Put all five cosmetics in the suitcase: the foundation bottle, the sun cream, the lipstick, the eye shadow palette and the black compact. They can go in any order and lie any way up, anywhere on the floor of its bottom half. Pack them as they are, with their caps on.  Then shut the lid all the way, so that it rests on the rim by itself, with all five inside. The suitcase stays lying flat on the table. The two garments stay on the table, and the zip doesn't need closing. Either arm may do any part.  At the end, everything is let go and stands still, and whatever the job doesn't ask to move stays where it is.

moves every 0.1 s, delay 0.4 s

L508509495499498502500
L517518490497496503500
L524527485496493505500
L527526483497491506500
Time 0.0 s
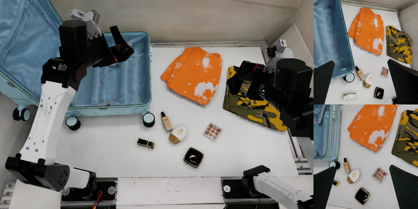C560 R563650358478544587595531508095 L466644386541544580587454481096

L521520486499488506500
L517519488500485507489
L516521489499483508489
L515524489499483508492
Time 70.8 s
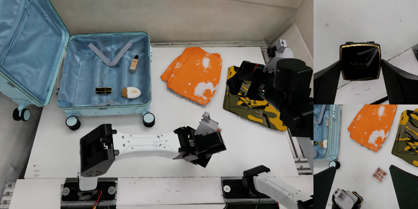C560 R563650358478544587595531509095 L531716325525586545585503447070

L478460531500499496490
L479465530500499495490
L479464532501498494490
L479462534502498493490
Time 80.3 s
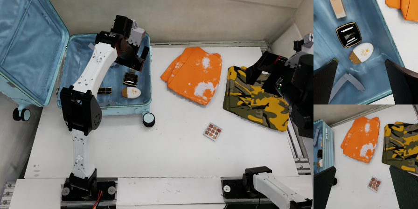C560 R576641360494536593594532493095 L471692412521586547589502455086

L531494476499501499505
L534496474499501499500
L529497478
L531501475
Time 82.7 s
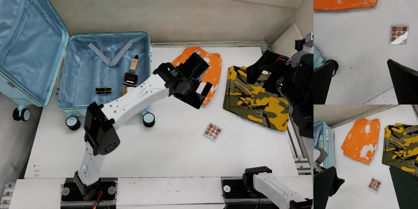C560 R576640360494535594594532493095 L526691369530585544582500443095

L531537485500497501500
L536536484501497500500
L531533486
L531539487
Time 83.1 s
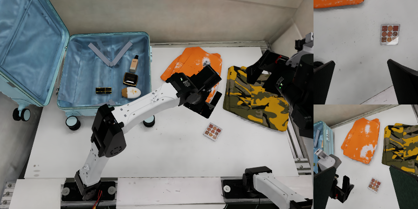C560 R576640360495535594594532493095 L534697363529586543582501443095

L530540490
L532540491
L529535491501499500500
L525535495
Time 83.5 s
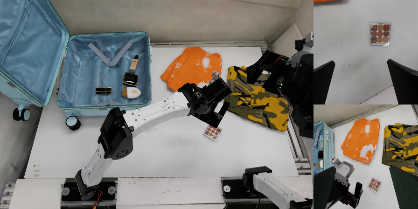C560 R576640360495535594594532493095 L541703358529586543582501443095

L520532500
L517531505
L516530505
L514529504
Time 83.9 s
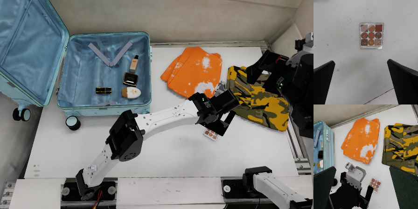C560 R576640360495535594594532493095 L548713353528586542582501443095

L513527503
L512526502
L511525501501500500500
L512524501
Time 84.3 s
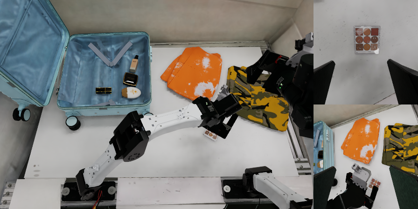C560 R576640360495535594594532493095 L551718353528586542582501443095

L511525500
L508526499
L506525498
L505523498
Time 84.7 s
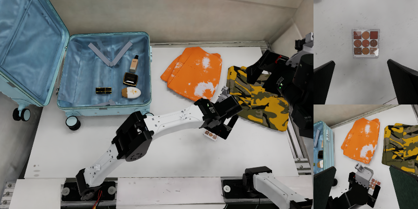C560 R576640360495535594594532493095 L553720354528586542582501443095

L504522498
L504522498
L503520498
L501513499
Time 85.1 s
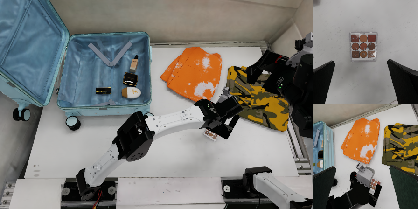C560 R576640360495535594594532493095 L555721354530585543582499443095

L501503501
L501496502
L500495502
L500495501
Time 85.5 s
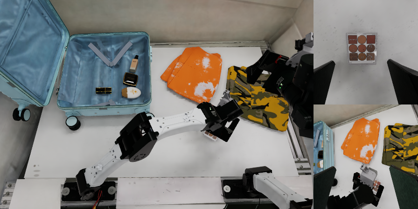C560 R576640360495535594594532493095 L555727354528586542582501443095

L500496501
L500496501
L500496501
L500496501
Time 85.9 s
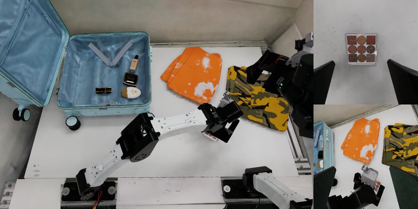C560 R576640360495535594594532493095 L556728354528586543582502443095

L500496501
L500496501
L500496501
L500496500
L500496501
L500496500
L500497500
L500497500
L499497500
L499497500
L500497500
L501504502500501500500
L503510503
L504514504500502500500
L505517504
L505520505
L505524505
L503527506499502502500
L503530506499502502500
L502533506499502503500
L502531505499502503500
L500529504499502503500
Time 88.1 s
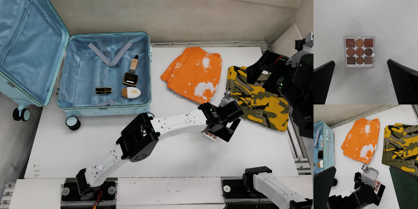C560 R576640360495535594594532493095 L557727354530585544582500443095

L500526504498502503500
L500524504499502503500
L499525503498502503500
L499525503498502503500
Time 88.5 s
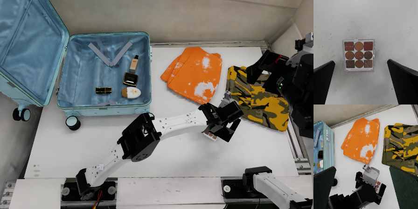C560 R576640360495535594594532493095 L558729355530584544582500443095

L498523502498502503500
L499516501
L500505499
L501499498
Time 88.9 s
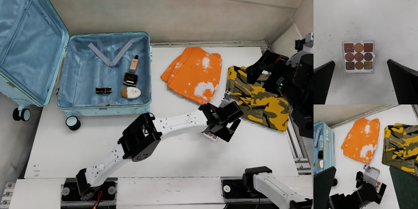C560 R576640360495535594594532493095 L558731356531584544582500443095

L501497498
L500497498
L499498498
L499498499
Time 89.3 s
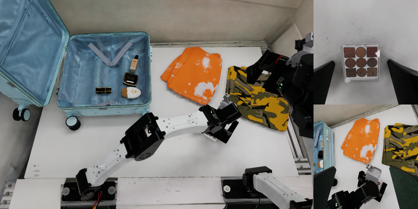C560 R576640360495535594594532493095 L558736356529586542581502442095

L499498498
L499498498
L499498498
L499498499
L498498499
L499498499
L499498499
L499497500
L499497500
L499497500
L499497500
L499498500
L499498500500499500460
L500497500500499500460
L500497500500499500460
L500497501501500500460
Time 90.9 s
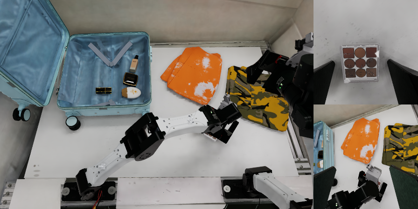C560 R576640360495535594594532493095 L558736356529586542581501441095

L501497501501500499460
L501497501501499499460
L499485499
L498473497
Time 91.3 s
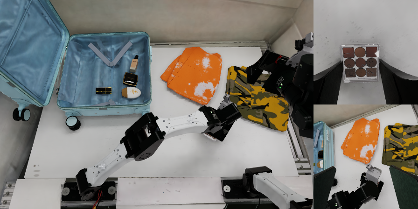C560 R576640360495535594594532493095 L557736356529586542581502441063

L495453494
L495436492
L499445494
L501462495
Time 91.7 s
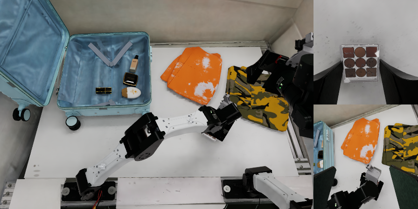C560 R576640360495535594594532493095 L557735356528586542581502441063

L499486495
L499504495
L501507497
L504506499
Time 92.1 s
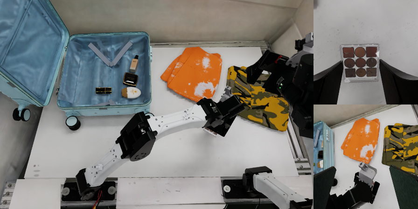C560 R576640360495535594594532493095 L556720355530585543581500442063

L504505501
L504506503
L503507503
L503507502
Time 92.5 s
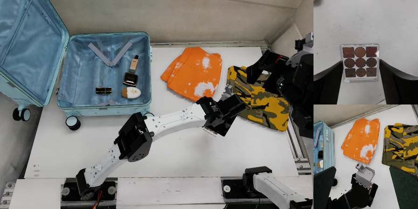C560 R576640360495535594594532493095 L555717353529586542581501442063

L502505502
L502501502
L502498502
hold
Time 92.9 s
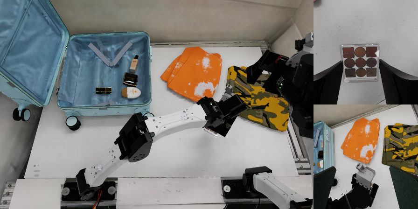C560 R576640360495535594594532493095 L555717353528586543582502442063

hold
hold
hold
hold
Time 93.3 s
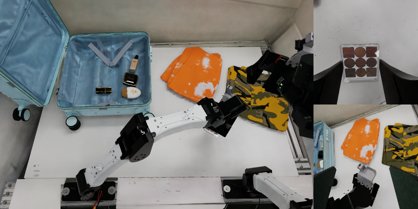C560 R576640360495535594594532493095 L556718354529586543582502442063

L494488503
L489475506
L474463514500497501490
L459451523500493500490
L448451529500491500490
L445451529501489499490
L447459524501490500490
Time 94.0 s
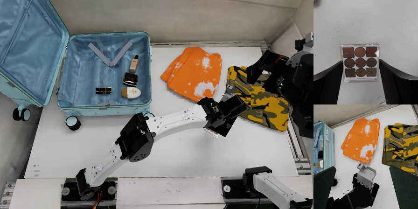C560 R576640360495535594594532493095 L555717354529586543582502442063

L462475511500494501490
L463485510499493502490
L459489512499492503490
L452486517499489502490
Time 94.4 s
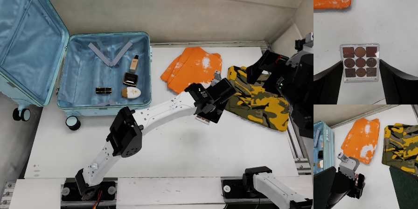C560 R576640360495535594594532493095 L546708362526585546586501450063

L459482515500491501490
L459478517501490500490
L459480515501490500490
L453484516500488501490
